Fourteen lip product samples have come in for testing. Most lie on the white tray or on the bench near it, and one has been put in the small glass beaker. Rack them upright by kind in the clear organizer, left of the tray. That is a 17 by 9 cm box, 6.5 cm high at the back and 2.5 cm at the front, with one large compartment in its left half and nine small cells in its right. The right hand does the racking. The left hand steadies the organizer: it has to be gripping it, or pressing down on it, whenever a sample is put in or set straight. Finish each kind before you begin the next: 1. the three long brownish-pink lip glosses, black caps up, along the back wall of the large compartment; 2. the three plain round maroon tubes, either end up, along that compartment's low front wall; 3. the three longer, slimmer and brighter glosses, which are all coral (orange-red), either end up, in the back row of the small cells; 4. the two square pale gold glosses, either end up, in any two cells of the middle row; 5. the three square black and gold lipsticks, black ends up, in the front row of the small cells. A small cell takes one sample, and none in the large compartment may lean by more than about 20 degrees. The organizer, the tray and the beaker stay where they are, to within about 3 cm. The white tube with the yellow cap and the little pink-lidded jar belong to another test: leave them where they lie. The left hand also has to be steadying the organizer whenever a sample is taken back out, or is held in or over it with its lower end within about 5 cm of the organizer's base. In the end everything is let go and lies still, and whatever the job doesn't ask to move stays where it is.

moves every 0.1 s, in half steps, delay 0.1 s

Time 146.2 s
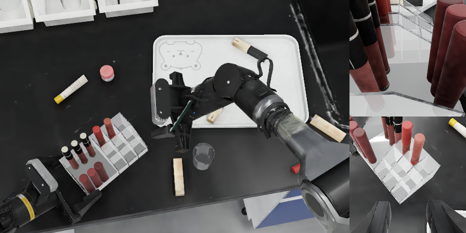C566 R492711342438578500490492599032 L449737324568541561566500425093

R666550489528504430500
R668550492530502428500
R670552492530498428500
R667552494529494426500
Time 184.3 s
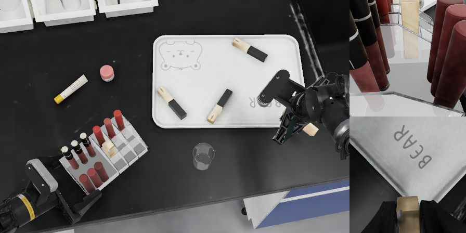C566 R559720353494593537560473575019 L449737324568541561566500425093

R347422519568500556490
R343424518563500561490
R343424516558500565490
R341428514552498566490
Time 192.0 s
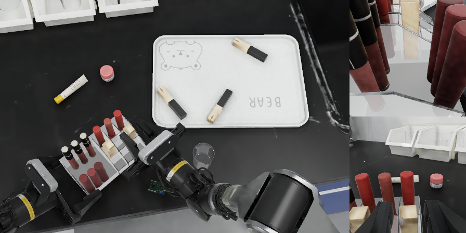C566 R475718343431513571572501570027 L449737324568541561566500425093

R544472530482508473500
R558482550478512464500
R570504568467512454506
R572516579462510451506
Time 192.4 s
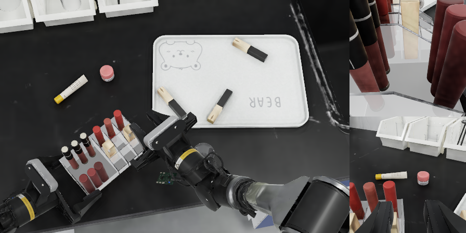C566 R483713348436528572574498567028 L449737324568541561566500425093

R574540579452506449500
R573560575446502448500
R565578562446498457500
R555594548450492461500
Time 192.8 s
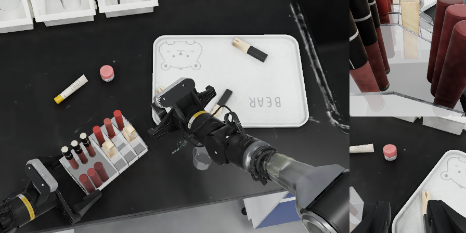C566 R494717361450559564577495564033 L449737324568541561566500425093

R536590524460492473500
R519574507470492485500
R507546495481494493500
R499524492487496496500
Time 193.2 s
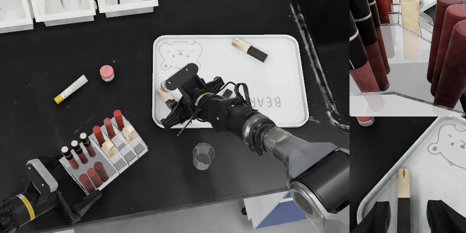C566 R501728367458575552575496566033 L449737324568541561566500425093

R498512489490498498500
R498510489490498498500
R498512488490496498500
R498510488490496498500
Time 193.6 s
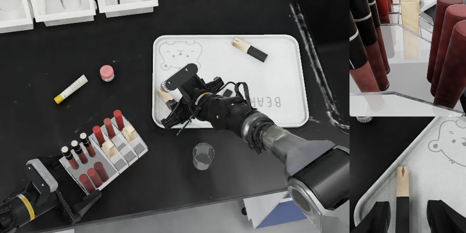C566 R501729367459575551575496567033 L449737324568541561566500425093

R500510490492498499500
R501506494494498499500
R500504498
hold
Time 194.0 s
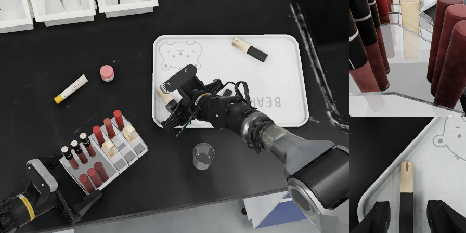C566 R500730366458577548574498568033 L449737324568541561566500425093

hold
hold
hold
R501514496498502500500
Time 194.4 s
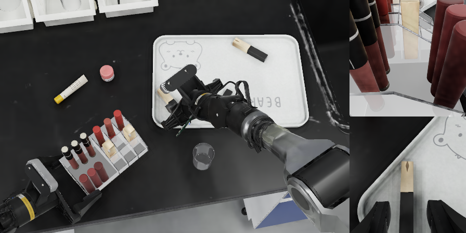C566 R500731366458578547573498568033 L449737324568541561566500425093

R499526494494504497500
R499542496493504495500
R499550496493504495500
R494542497495500495500
R492528499
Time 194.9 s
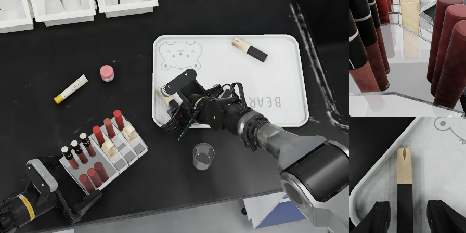C566 R502738365462581544575500566033 L449737324568541561566500425093

R492518497498498498500
R495514495
R495514493
R495512493
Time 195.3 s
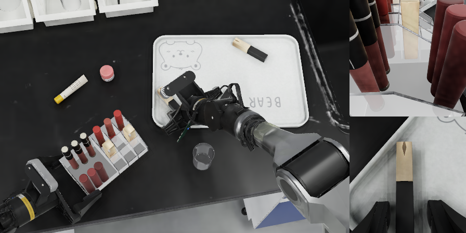C566 R501740365462582543575500566033 L449737324568541561566500425093

R497512493
R497512491
R497512491499498496477
R497514493499498496477
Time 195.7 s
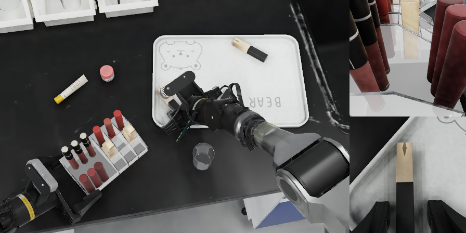C566 R501740365462582543575500566027 L449737324568541561566500425093

R499512494498500498488
R503512494498500498494
R503512494496500497494
R503510494496500497494
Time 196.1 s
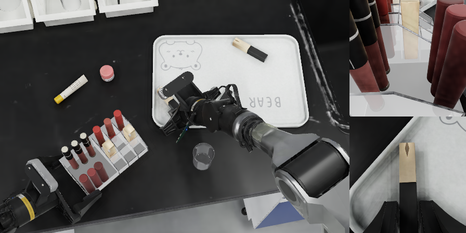C566 R500740365462582544575499566016 L449737324568541561566500425093

R501492496502500500490
R500472500506500503490
R500474500
R502476498
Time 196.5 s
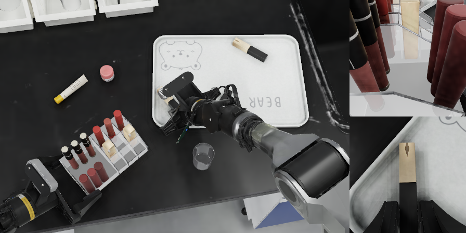C566 R500740365462582544575499566016 L449737324568541561566500425093

R500476500
R500478500
R500476500
R500478500
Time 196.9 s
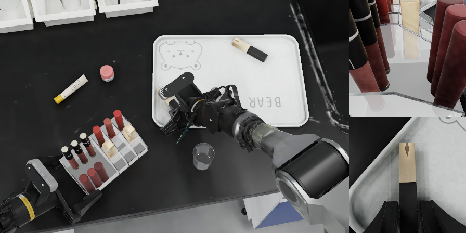C566 R501740365462582544575499566016 L449737324568541561566500425093

R498478502
R497480506
R497482506
R497488506
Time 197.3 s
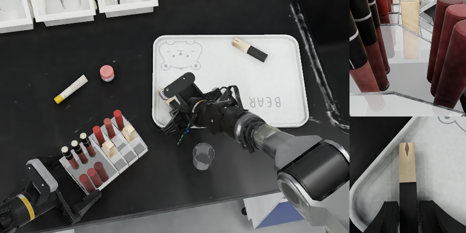C566 R501739364462581544575499566016 L449737324568541561566500425093

R497492504
R497496504
R499496504
R497496504
R499496504
R499496504
hold
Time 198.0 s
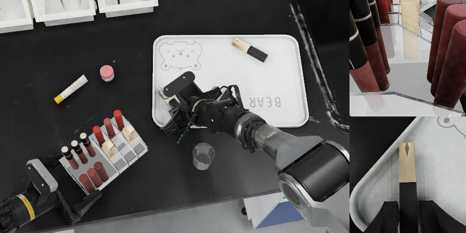C566 R501738365462581545575499566016 L449737324568541561566500425093

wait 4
R500488498
R501474496
R499456496504494499490
R495444493507490497490
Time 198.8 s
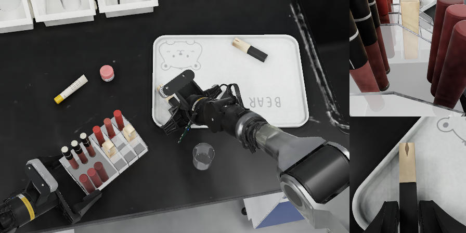C566 R501735365462581545574498567016 L449737324568541561566500425093

R488428486516478490490
R483414481523468484490
R474410471533456473490
R469410464540448466490
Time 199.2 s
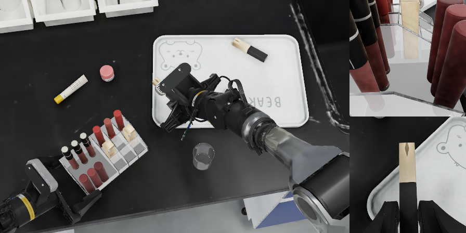C566 R499722363460578548565488575016 L449737324568541561566500425093

R468422462543444461490
R468430462545444459490
R467442464545444459490
R466448464545444459490
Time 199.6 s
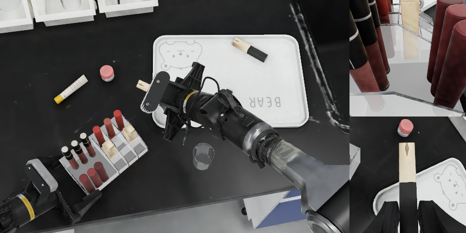C566 R495709358459575553534459585016 L449737324568541561566500425093

R466456464546446457490
R466460464546446455490
R467466464546446453490
R467470464546448453490
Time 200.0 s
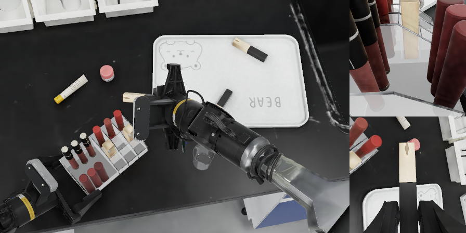C566 R490700352458570558496435576016 L449737324568541561566500425093

R467476464546448453490
R469480466547448451490
R469486466547450449490
R471492467547450447490
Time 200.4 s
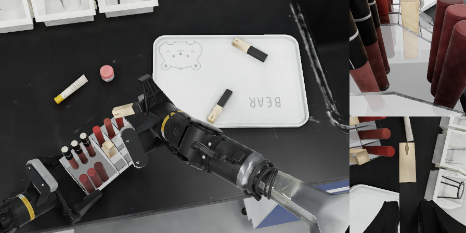C566 R485695346457566562459425551016 L449737324568541561566500425093

R473496467547452447490
R475500467548452445490
R477508468548452443490
R479516468548454441490
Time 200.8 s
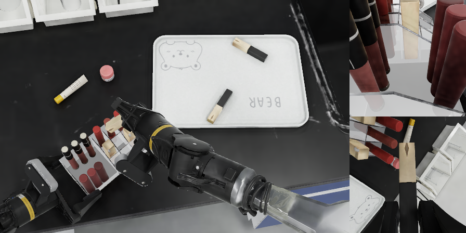C566 R479691340455560565431430516016 L449737324568541561566500425093

R481522470551456440490
R482526473551456440490
R484534475551458438490
R484540477551460436490
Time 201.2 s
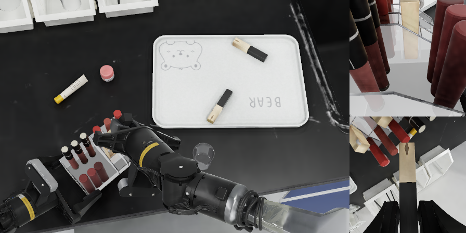C566 R474691335452555568415451479016 L449737324568541561566500425093

R487548482547466439490
R492556488542472444490
R500560498534482453490
R505560505527488462490
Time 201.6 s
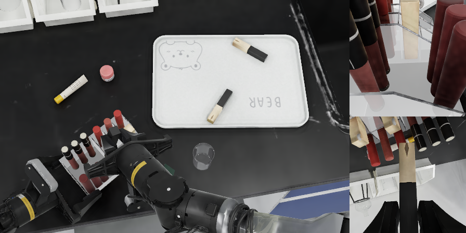C566 R470693329449552569415478453016 L449737324568541561566500425093

R509548510519496473490
R511536510514500480490
R512528510509504485490
R512526512509504485490
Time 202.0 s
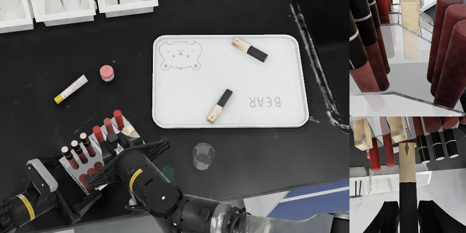C566 R469697329449551569416488447016 L449737324568541561566500425093

R514526513509504485490
R514526513509504485490
R512520510506506489490
R511512510505506493490
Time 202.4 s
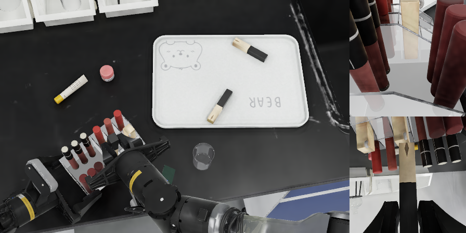C566 R470699329451552570416492446016 L449737324568541561566500425093

R509504508503504496490
R505500505
hold
hold
